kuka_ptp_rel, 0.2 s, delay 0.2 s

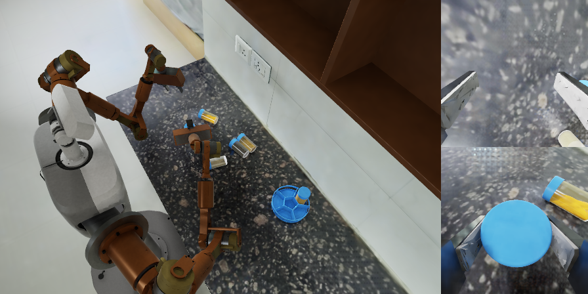R joints 146 -108 -121 -73 34 63 -13, 386 229 84, 24 76 -60, 95 -31 0, 47. L joints 45 102 -105 -117 15 136 -37, 429 467 98, 26 2 -96, 64 -75 16, 67. Camera 73 -543 1185, 29 46 -84, 85 -52 0

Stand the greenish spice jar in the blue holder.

R: PTP_REL {A1 1.72, A2 -0.20, A3 1.17, A4 -2.01, A5 -0.27, A6 3.19, A7 1.48}
R: GRIP(1.3)
L: PTP_REL {A1 -1.02, A2 2.17, A3 -2.10, A4 -0.89, A5 1.44, A6 -1.24, A7 -4.58}
L: GRIP(66.5)
